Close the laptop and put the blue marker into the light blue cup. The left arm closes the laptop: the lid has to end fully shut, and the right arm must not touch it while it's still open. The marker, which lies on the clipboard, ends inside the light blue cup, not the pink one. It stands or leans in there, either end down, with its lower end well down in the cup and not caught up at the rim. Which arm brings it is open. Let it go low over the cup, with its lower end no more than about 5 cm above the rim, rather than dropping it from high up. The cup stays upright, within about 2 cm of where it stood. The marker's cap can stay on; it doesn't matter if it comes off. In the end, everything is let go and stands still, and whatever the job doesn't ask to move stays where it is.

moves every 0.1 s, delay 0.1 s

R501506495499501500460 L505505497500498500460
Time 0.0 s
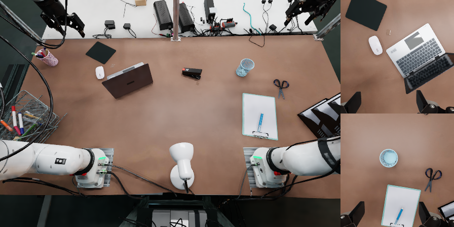C571 R642625399502600496600498500089e641568284 L386627388499600500600501491089e380564268

R502512490499501500460 L510511493501497500460
R504529475497503501460 L524524484502493500460
R507543462495505501475 L536535477504489500460
R509555448495507502491 L547544466506486501460
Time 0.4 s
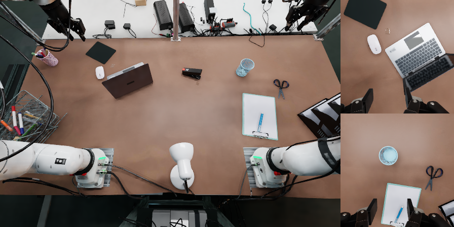C571 R642631397502600492600498500051e641567283 L389632387499600500600501494051e381564267

R510560438495509502500 L552549457507484501460
R509561431495509502500 L552550452507483501469
R508561428495509503500 L549551450508483501484
R507561428495509503500 L546551452508483502494
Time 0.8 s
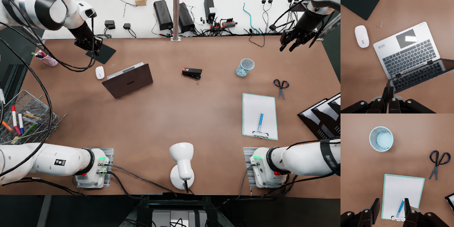C571 R646650383500599483600499493045e643565277 L406648378498600503600501510003e382562260

R507562430495510502500 L544552455508483502500
R507562431496510502500 L538555460508483502500
R506562433496510502500 L533558466508483502500
R506561434496510503500 L522556475508484502500
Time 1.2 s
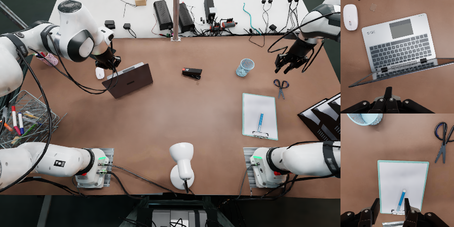C571 R649671364497597475599500485045e645564269 L422666366497600508596501527000e384562254

R506560435496510503500 L514552482507485502500
R505560436496510503500 L507541491506488502500
R504560437496510503500 L503533498504491501500
R501560440496510503500 L502523502503494501500
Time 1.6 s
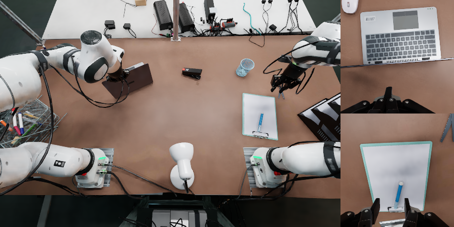C571 R653691346493594467598499478045e646563267 L427682360494599512592501540000e386562254

R499562443496510503500 L500516504503496501500
R497559451496510502500 L500511505503497501500
R496557459496509502500 L500508504503497501500
R496547471496507502500 L500505504503498501500
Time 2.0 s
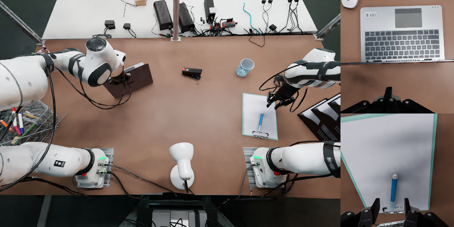C571 R654711327488592462595500469045e647564270 L427687359493599513590501544000e387562258

R496539480496506502500 L500503504503498501500
R497528489498504502500 L499502504
R497520494499503502500 L499501504
R498513496 L499501503
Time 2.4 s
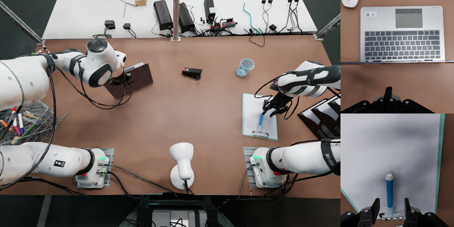C571 R653721321486590459594499465045e647565277 L428688360493599513590500545000e387562258

R497509498 L499501503
R497506500 L500501502
R497504500
R497503500
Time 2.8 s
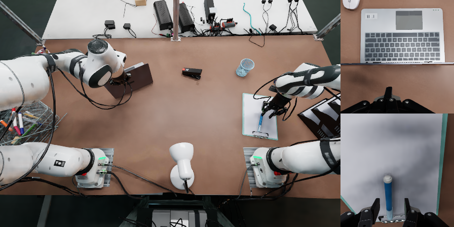C571 R653723320486590458594498465045e646566280 L427688360492599515589500545000e387562258

R497503500
R497503500
R497503500
R498503499
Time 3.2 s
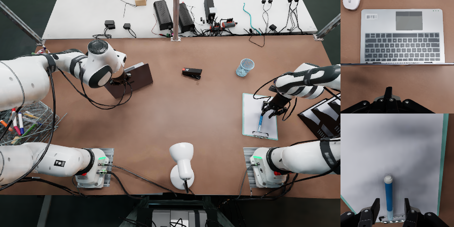C571 R653723321485590459593499464045e646566280 L427688360492598515589500545000e387562258

R499502499
hold
hold
hold
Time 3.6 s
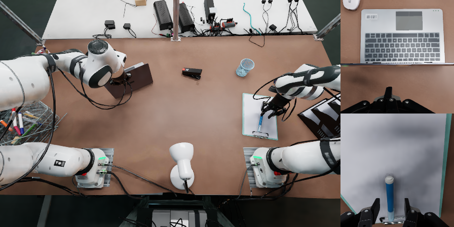C571 R653724320484590459593500464045e646566280 L427688360492598515589500545000e387562258

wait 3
R494509494499501500500 L494501513
R488518487 L488501525
R488519486 L482502538
R491517488 L479503546
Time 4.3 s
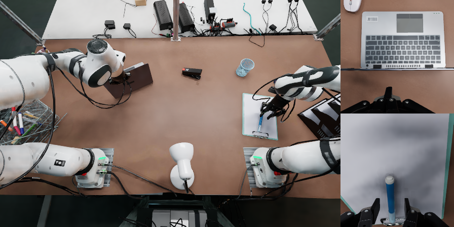C571 R651726319483590460593501463045e646567281 L425688363492598516589500546000e387563260

R494510494 L485504539
R496504499 L485507540498503499500
R497501501 L484508542499503500500
R497499502 L485506538499503500500
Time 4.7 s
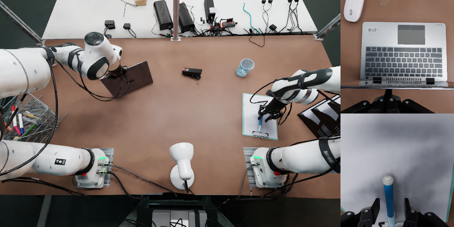C571 R651729316483590459593500463045e646568284 L420690373492598516588500547000e387564268

R497499502 L483509542
R497499502 L482513544
R498499502 L484512539
L483517541
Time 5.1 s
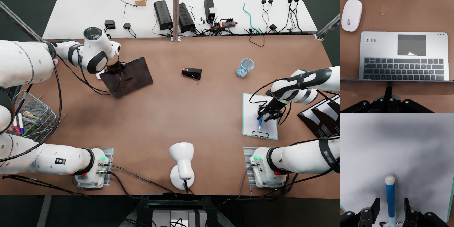C571 R650729316484590459593500463045e646568284 L415693382492599515588500547000e386566276

L483521541
L486518536
R500500501500501500460 L486523536
R500500500500501500460 L486528536
